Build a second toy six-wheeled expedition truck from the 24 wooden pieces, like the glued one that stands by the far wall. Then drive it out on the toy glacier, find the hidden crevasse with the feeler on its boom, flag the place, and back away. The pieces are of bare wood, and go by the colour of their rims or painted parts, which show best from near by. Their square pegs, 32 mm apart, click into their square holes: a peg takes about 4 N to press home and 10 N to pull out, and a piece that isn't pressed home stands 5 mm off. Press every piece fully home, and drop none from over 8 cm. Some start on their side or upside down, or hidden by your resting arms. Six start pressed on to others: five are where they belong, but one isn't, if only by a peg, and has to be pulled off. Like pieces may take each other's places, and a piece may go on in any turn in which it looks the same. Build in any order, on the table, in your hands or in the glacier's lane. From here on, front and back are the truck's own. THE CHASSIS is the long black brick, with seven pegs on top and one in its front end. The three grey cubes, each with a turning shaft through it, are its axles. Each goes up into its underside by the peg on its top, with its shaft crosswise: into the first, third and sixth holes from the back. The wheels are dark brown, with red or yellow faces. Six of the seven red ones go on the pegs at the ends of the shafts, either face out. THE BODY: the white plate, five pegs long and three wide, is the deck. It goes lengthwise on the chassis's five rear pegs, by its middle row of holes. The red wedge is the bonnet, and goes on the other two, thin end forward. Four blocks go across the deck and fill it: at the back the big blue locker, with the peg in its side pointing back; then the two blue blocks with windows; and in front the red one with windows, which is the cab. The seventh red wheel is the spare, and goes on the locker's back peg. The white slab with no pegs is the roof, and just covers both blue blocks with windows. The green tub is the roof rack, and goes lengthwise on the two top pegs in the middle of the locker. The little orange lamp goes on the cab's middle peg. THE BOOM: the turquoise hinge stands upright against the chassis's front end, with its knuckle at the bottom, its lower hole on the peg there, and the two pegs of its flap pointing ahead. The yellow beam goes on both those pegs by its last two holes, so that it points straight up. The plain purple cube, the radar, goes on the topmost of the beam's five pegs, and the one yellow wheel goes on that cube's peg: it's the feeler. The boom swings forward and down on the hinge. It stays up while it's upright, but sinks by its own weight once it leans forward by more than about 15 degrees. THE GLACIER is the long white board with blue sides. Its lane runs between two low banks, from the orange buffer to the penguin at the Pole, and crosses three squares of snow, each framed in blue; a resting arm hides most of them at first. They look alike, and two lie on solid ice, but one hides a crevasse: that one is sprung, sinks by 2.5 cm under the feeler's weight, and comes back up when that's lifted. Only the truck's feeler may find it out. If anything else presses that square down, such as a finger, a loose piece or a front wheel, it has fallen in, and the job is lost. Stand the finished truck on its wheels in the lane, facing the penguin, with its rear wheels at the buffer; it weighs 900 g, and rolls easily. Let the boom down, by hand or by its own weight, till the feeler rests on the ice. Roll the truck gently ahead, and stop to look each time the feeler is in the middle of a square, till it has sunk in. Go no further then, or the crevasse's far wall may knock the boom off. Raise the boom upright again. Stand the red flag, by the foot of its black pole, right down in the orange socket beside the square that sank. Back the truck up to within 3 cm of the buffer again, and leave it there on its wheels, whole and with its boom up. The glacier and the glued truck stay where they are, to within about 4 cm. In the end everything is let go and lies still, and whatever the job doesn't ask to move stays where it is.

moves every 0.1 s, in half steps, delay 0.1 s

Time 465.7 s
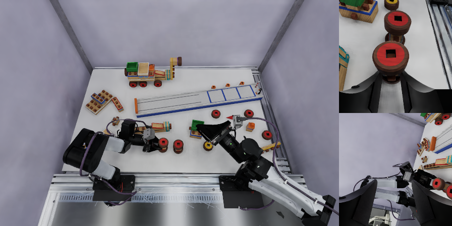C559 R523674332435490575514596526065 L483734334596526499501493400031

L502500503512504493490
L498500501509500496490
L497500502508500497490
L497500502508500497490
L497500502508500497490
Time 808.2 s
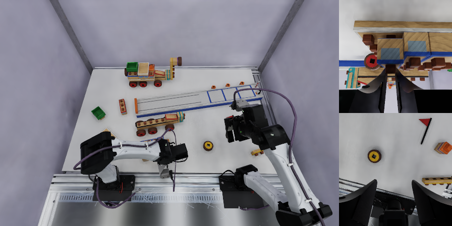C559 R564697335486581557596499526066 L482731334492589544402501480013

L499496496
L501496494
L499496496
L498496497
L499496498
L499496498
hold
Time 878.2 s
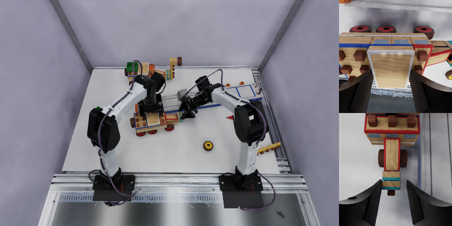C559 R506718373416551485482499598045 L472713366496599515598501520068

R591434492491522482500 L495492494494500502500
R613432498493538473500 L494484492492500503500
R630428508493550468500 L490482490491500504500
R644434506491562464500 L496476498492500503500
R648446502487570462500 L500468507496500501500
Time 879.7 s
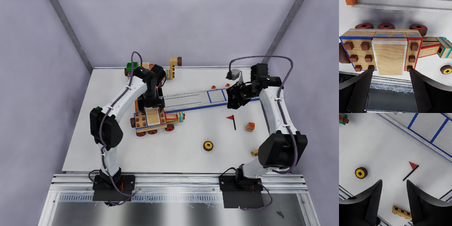C559 R569696373461583540580509559045 L473704368495599515598502520069

R632558480465592479500 L498502497
R629570479463592480500 L498502497
R627584483460588480500 L498502497
R625596484460586483500 L498502497
R616608486463578483500 L500502497
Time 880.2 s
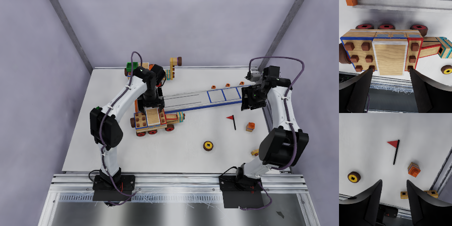C559 R589704371488592537599508511045 L472704368495599515598502519069

R609614486465570483500 L500502497
R579608479470550487500
R555600474474532489500
R537570475483520490500
R528542484490512490500
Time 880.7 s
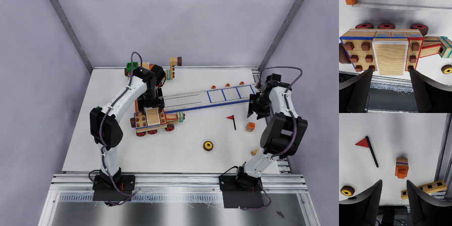C559 R601721368499598521598505480045 L472705367496599514598502519069

R528524491493510490500
R528520491493508490500
R526520488491508492500
R525520487490508490500
R522520486491508492500
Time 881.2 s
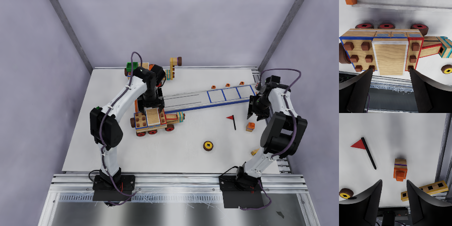C559 R603723368501598521597504477045 L472705367496599514598502519069

R514516489492504493500
R508510494
R504502499
hold
hold
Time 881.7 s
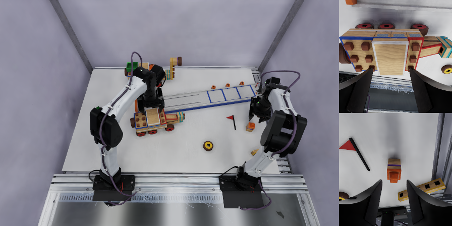C559 R605725366505598517597499475045 L472705367496599514598502519069

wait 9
R496514498
R496528495
R496532495
R498530497
R501522504
R501522504
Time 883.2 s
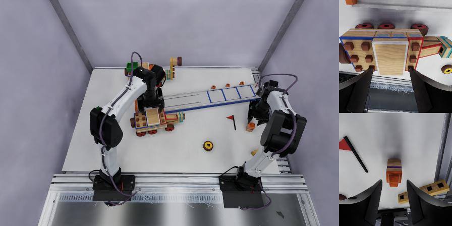C559 R605730364505599515597499475045 L472705367496599514598502519069

R500522503
R500520503
R500520503
R500520503
R500518503
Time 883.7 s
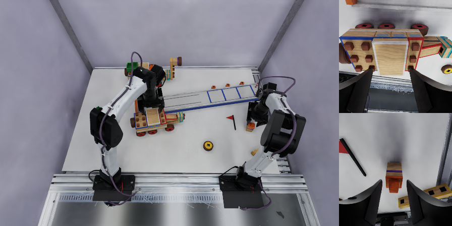C559 R605733364506598516597499475045 L472705367496599514598502519069

R500514500
R501510502
R498508501498500501495
R500506500498500501495
R500506500
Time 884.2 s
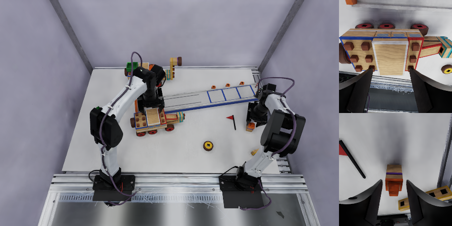C559 R605734364506598517597499475042 L472705367496599514598502519069

hold
hold
hold
R500500503500500500460
R501500502500500500460
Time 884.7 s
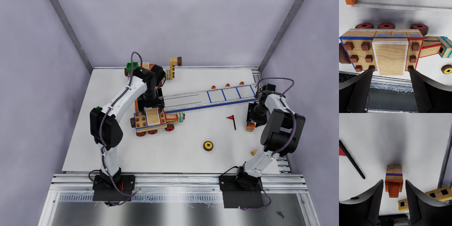C559 R605735364505599516597499475036 L472705367496599514598502519069

R500500500500500500470
R501500502500500500470
R501500502500500500470
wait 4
R496476501500502500490 L515482504507484492500
R492452499500506500490 L529466509512470486500
R467422527519508496490 L555434517523452473481
R446392558540512490490 L576402528535440459481
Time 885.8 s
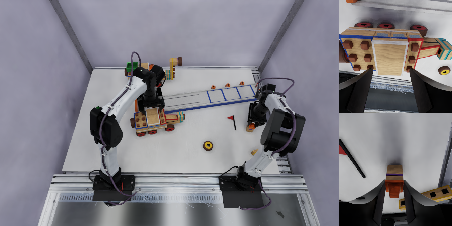C559 R604734364505599515596499474030 L473704368496599514597500526067

R409378585563510491490 L596378529544432445487
R386376602580508493490 L603366525549428431500
R377396599584508503490 L598384515547430425500
R373420587580510510490 L591412505542436422500
R368432578577508520490 L563474491524454445500
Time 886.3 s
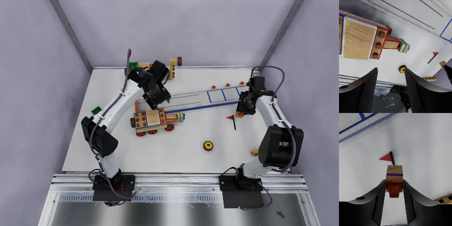C559 R585718376506588547597507475030 L487689368513592536577467554051

R364428578577506527490 L547516490514472465500
R359418572578504534490 L535512507511484477500
R357408569580504540490 L527502517511490484500
R354402556579502549490 L522476523514492485500
R355398543576500556490 L519470523515496486500
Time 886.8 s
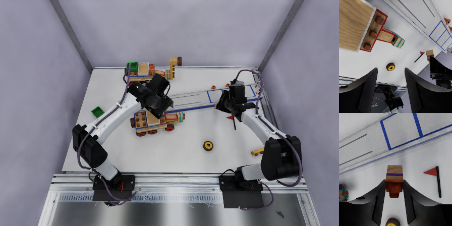C559 R557714384492567574594529484030 L491693364520589541564457564051

R356392527572496561490 L515474516513496490500
R358382516572494566490 L514474515511498492500
R360376496568490572490 L510478513510498493500
R364372481564488577490 L506480508508498494500
R374372461560484580490 L502484506506498495500
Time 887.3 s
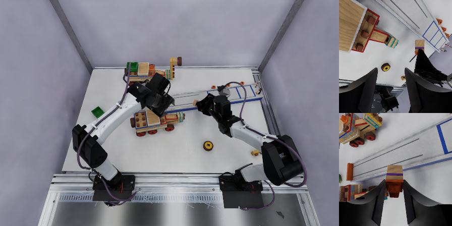C559 R530708383469537587581558504031 L493691366523587544561452563051

R382374448555480584490 L501490502
R398392433545478581490 L500498500
R413402423537478577490 L500506500
R435428429527482560490 L500508500
R453450440518486544490 L500508500
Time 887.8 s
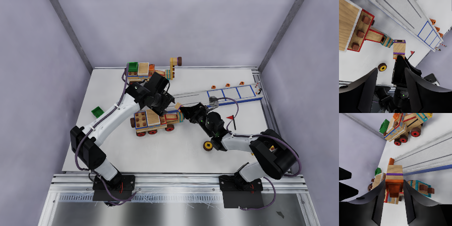C559 R508701371447506585552581527031 L494689366524585547559449562051

R478456467515494531490 L500506500
R493456483512498523490 L500506500
R501454494513502518490 L500506500
R500456497512502516490 L500506500
R500462497510502513490 L500506500
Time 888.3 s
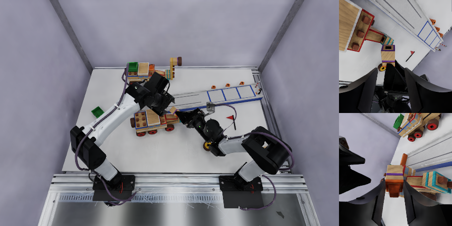C559 R504700365443497582541585532031 L494689366524585547559449562051

R500466497508502511490 L500506500
R499474496506502508490 L499506498
R499480496505500506490 L500506500
R499486496 L500506500
R502490499 L500506500
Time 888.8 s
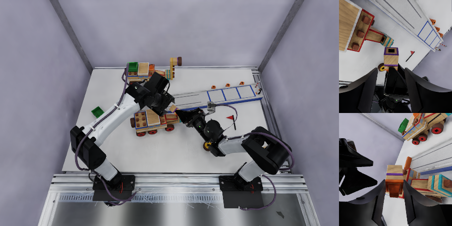C559 R504696365444492582538586534031 L494689366524585547559449562051

R502494499 L499506498
L499504498
hold
hold
hold
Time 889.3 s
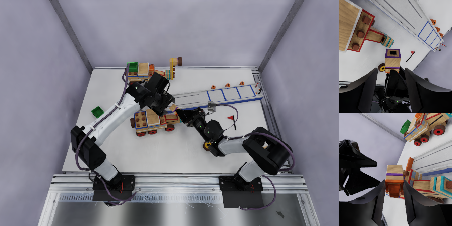C559 R504695365444490582537586535031 L494689366524585547560449562051

R500504500
R500506500
R500506500
R500504500
hold
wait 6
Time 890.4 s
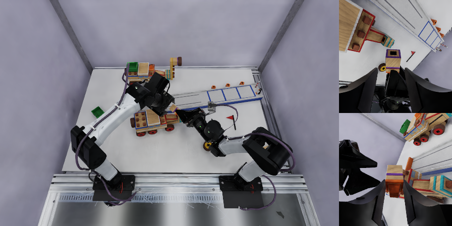C559 R504696365444491582537586535031 L494690366524585547560449562051

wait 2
L511512504500504500500
L518520507503504500500
L520522510
L524520512503506498500
L524512515506504495500
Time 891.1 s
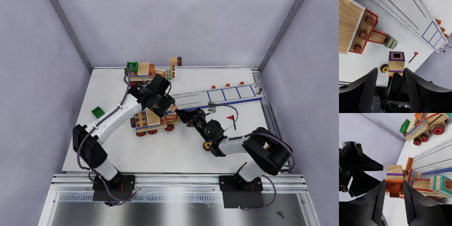C559 R504696365444491582537586535031 L494693366523587545561452563051

L524508515506504495500
L522508513506504495500
L522504513506504495500
L521506512506502495500
L521506512506502495500
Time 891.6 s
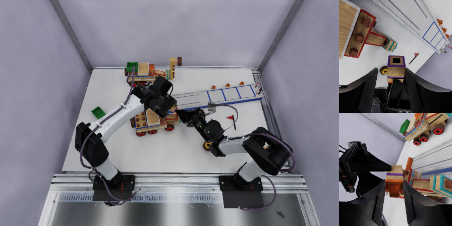C559 R504696365444491582537586535031 L496697367523586545561451562051

L520504510505502496500
L517500510505502496500
L514496509505502496500
L513492508506502495490
L512490509506502495490
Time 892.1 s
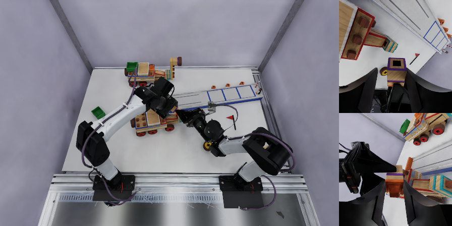C559 R504696365444491582537586535031 L497699368523586545562451562050

L512492509506502495493
L508494504
L507496502
L504496502
L501496502501500502460
